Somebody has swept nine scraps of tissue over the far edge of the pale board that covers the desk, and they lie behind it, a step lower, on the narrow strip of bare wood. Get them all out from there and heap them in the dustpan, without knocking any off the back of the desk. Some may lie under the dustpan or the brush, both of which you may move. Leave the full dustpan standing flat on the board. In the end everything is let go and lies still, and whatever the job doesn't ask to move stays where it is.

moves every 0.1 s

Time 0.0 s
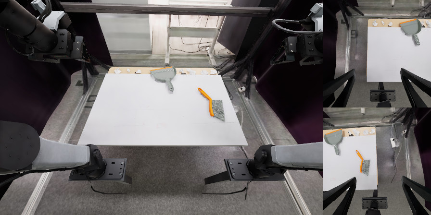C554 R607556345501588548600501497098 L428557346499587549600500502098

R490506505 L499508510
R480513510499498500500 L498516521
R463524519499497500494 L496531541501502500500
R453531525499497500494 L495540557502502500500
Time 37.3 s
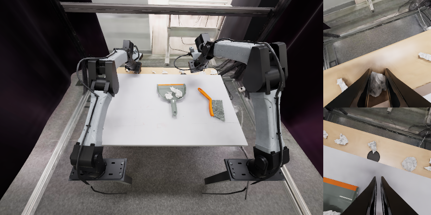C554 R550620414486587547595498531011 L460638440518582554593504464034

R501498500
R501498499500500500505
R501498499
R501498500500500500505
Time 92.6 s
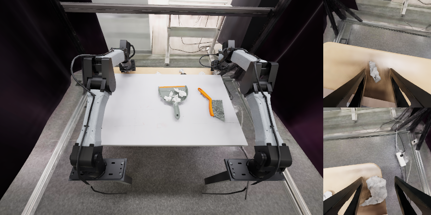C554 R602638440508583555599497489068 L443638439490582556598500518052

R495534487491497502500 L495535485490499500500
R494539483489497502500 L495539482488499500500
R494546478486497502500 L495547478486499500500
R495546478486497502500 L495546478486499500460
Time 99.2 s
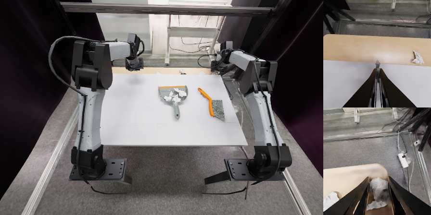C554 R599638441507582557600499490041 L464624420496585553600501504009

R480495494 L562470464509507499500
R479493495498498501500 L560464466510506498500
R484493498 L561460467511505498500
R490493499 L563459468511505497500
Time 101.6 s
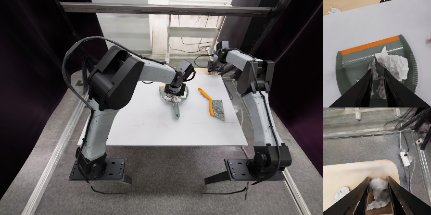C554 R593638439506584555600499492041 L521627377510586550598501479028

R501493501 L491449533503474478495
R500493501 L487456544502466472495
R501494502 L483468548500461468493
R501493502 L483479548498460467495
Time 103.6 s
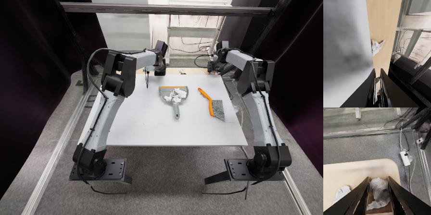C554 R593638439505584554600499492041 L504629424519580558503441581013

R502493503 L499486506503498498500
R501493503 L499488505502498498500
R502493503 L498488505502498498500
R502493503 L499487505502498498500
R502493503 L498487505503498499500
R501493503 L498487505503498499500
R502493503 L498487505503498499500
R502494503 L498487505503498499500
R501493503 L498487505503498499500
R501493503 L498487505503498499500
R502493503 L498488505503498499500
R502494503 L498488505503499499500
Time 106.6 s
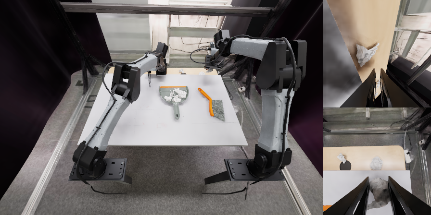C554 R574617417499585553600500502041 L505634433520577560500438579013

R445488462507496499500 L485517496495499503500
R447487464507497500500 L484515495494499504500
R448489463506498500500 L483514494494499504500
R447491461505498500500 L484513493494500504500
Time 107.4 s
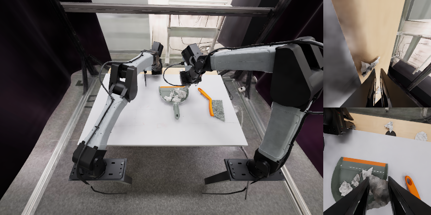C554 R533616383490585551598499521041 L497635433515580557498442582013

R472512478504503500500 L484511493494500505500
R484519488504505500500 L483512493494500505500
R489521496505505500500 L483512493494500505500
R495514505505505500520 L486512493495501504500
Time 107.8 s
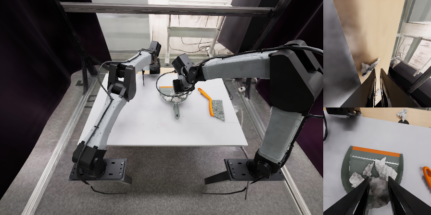C554 R526621374489586550598499522044 L493635434514582556498443582013

R499510509505505500520 L490512492495501504500
R500508510504504499513 L493512492495501504500
R502509509503504499500 L495511491495501503500
R502510508503503498500 L496511491495501503500
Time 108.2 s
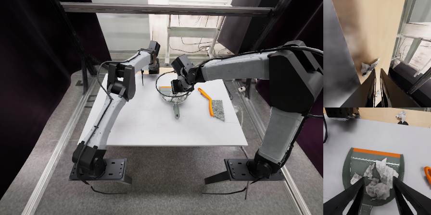C554 R525620375489585552598500520060 L492636434513582556498444583013

R502510508502503498500 L496511492496501503500
R503510508502503498500 L496511492496501503500
R503510507502503498500 L496511492496501503500
R503498506502502498500 L496511492496501503500
R504487504502502497500 L496511492495501503500
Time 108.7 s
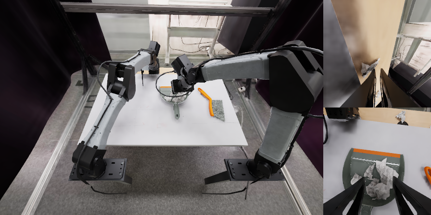C554 R525621375489585552598500520060 L492636434513582556498444583013

R518478514502494493495 L496510491495501503500
R530468526503486490495 L496510491495501503500
R545473542504475485490 L496511492496501503500
R558485553504468482490 L496510492496501502500
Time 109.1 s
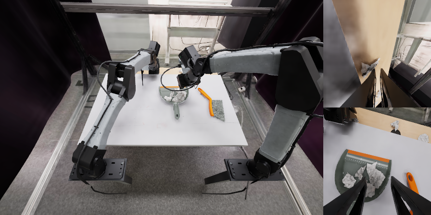C554 R535614381490585551595492531050 L492636434513582556499444583013

R561500554502461478490 L496511492496501502500
R558509552500456476490 L496510492496501502500
R554517552499453475490 L496510492495501502500
R554524550497452474490 L496510492495501502500
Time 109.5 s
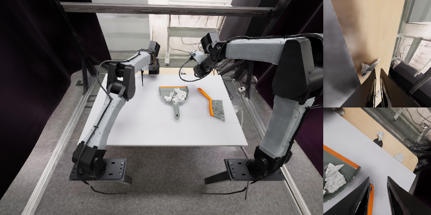C554 R557612399491586550575473560036 L492636434513582556499443582013

R556526547496451474490 L497510492495500502500
R556526546496451474490 L496510492495500502500
R555528544496452475490 L496510492495500502500
R554532540495454475490 L497510492496501502500
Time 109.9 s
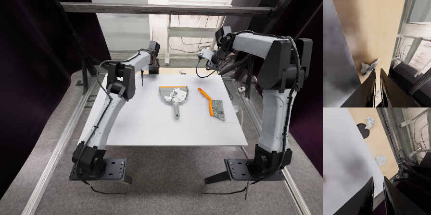C554 R576614417493588546537459583021 L492636433513582556499444583013

R544534529494461479490 L497510493496500502500
R535535519493467483493 L497510493496500502500
R519531504492477489500 L497510492495501502500
R508525498493485494500 L497510492495501502500
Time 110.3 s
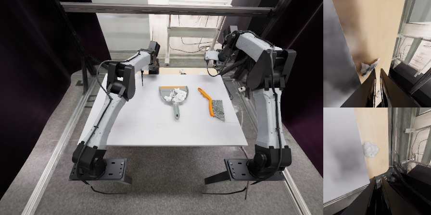C554 R588618425495590543507457590013 L492636433513582556499444583013

R501522493494491497500 L497510492496500502500
R499520497495494499500 L497510493496500502500
R500519499496496499500 L497510493496501502500
R500519500497497500500 L497510493496501502500
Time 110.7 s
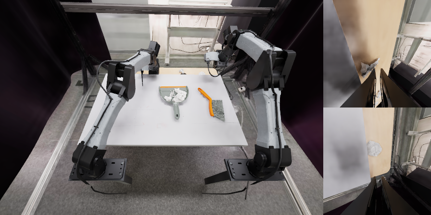C554 R588618424495591541501459591013 L492636433513582556499444583013

R500521500497498500500 L497510493496501502500
R500521500497498500500 L497510492496500502500
R500521500497498500500 L497510493496500502500
R500522500497499500500 L497510492496500502500
R500522500497499500500 L497510492495500502500
R500521500497499500500 L497510492495501502500
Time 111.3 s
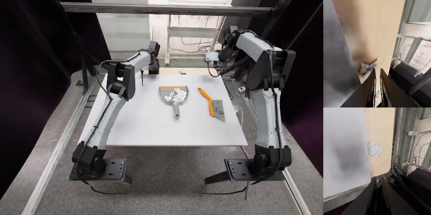C554 R588618424495591541501459591013 L492636433513582556499444583013

R500520500497498500500 L497510492495500502500
R500520501497498500500 L497510493496500502500
R500520501497499500500 L497510493496500502500
R500520501497499500500 L497510493496500502500
R500519501497499500500 L498510493496501502500
R500520501497499500500 L497510493496500502500
R500519501 L498510493496501502500
R500520501497499500500 L497510493496500502500
R500520501 L498510493496500502500
R500520501 L497510493496501502500
R500520501 L497510493496501502500
R500520501 L498510493496501502500
R500520501 L498510493496500502500
R498527504 L503509494497501501500
R496535508497499500500 L508508494498501501500
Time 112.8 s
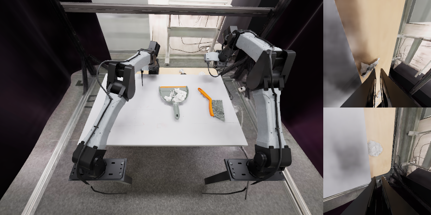C554 R587619424495591541501459591013 L492636433512582556499444583012

R495543511497499500500 L514506494499502500500
R495549511497499500500 L517505495500502499500
R497548509497499500500 L521505496501502499500
R499542510 L524504496502502498500
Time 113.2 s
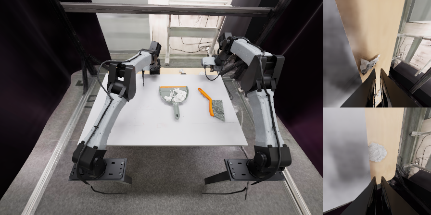C554 R586628426494592538500462592013 L494636433514582556500443582012

R500534511 L522505497
R500530510 L518507497
R500529508 L512509497
R500530507 L507512497499500500500
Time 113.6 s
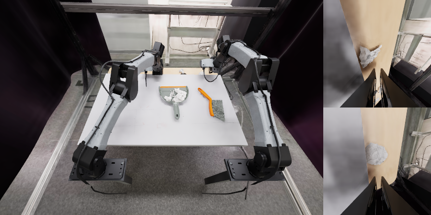C554 R586632428494592539500461592013 L499635432515581557500442582012

R500532503498500500500 L504517495497500501500
R500533499496500500500 L503522492495500501500
R500536495494500500500 L502528489493500502500
R501539492493500500500 L501533486492500503500
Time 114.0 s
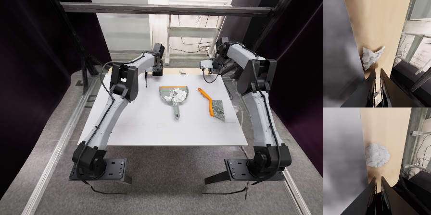C554 R586635428494592538500462592013 L499637432515581556500443582012

R501542489491500500500 L500534484491500503500
R501543487491500500500 L499539481489500504500
R501540488491500500500 L499539481489500504500
R501538487491500500500 L499539481489500504500
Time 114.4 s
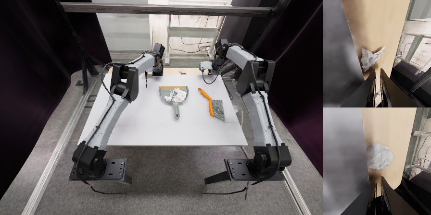C554 R586637428494592538500462593012 L498638432514581556500443582012

R501537487491500500500 L499538480489501504500
R501537486491500500500 L499537480489501504500
R501537486491500500500 L500537479489501504500
R501537486491500500500 L499538479489500504500
R501537486491500500500 L499538479489500504500
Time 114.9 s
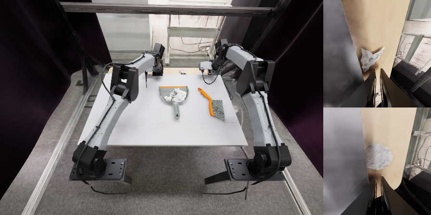C554 R586637429494592538500462592012 L498638432514581557500443582012

R501536486491500500500 L499538479488500504500
R502535486491500500500 L500538479488501504500
R501534485491500500500 L500537479489501504500
R501534485491500500500 L500537479489501504500
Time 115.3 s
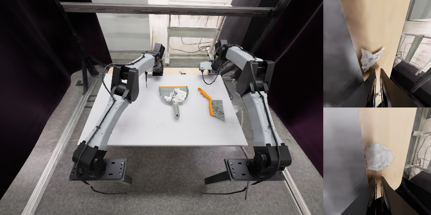C554 R586638429494592539500461592012 L498638432514581557500443582012

R501534484490500500500 L500537479489501503500
R501533483490500500500 L500536478489501503500
R501533484490500500500 L500537478488501503500
R501533484490500500500 L500536477488501503500
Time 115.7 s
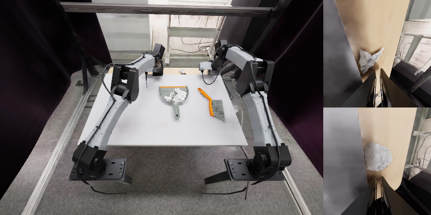C554 R586638429494592539500461592012 L498638433514581557500442581012

R501533484490500500500 L500535477488501503500
R498525487493500500500 L496528479488501503500
R494517491495500500500 L491521482489500502500
R491514493497500500500 L488519482489500502500
R487511494 L487517481488501502500
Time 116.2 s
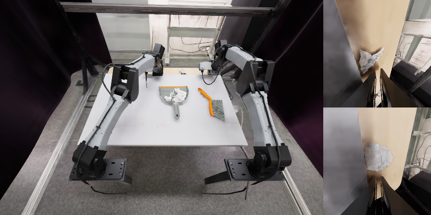C554 R586638429495592539500461592012 L498638433514581557500442582012

R483512494 L483518481488500503500
R479512494497499501500 L481518481488500504500
R479512494 L479518481488500504500
R483512495 L479518482488500505500
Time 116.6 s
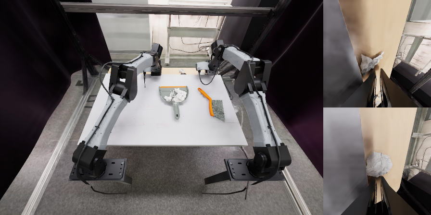C554 R580638429494592540499460592012 L495638433514582556499444583012

R486512495498500501500 L478517482488500505500
R486512495 L478517482488500505500
R485512495 L477517482488500505500
R482512494 L475517482488499505500
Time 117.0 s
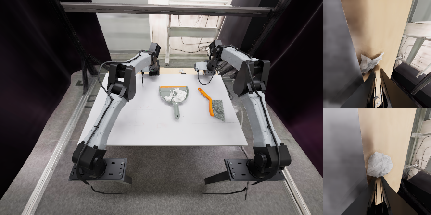C554 R578638429495591540499460591012 L492638432513583554499446584012

R478512494 L475518482488499505500
R479512495498500502500 L475517482488499505500
R482512495 L476517482488499506500
R484513495 L475517483488499506500
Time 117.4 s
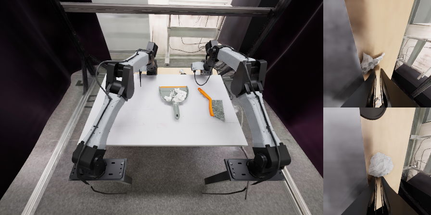C554 R573638429494591541499459591012 L488638432512585551499448586012

R489512495 L479517483489499506500
R492513495497500501500 L485517484490500505500
R494513495497500501500 L492519485491501504500
R495513495497500501500 L496518485492501503500
